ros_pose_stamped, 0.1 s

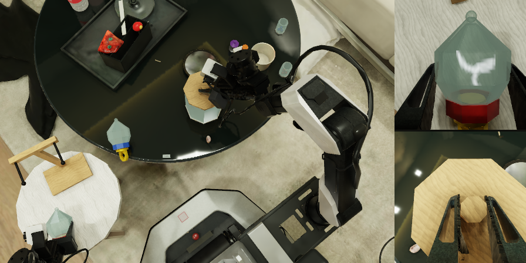R 465 -263 153, 69 39 -61, 50 -87 0, 22. L 400 298 36, 70 -30 -65, -40 -92 0, 66. Camera 167 -18 992, 23 -17 -96, -59 -81 0
right_pose: {position: {x: 0.4653, y: -0.2631, z: 0.1534}, orientation: {x: -0.868, y: -0.232, z: -0.425, w: 0.111}}
right_gripper: {position: 0.0218}
left_pose: {position: {x: 0.3999, y: 0.2985, z: 0.0355}, orientation: {x: 0.890, y: -0.184, z: 0.409, w: 0.086}}
left_gripper: {position: 0.0659}

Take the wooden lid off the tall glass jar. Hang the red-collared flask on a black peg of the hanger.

right_pose: {position: {x: 0.4653, y: -0.2631, z: 0.1534}, orientation: {x: -0.868, y: -0.232, z: -0.426, w: 0.111}}
right_gripper: {position: 0.0076}
left_pose: {position: {x: 0.4013, y: 0.2980, z: 0.0393}, orientation: {x: 0.889, y: -0.185, z: 0.411, w: 0.086}}
left_gripper: {position: 0.0517}
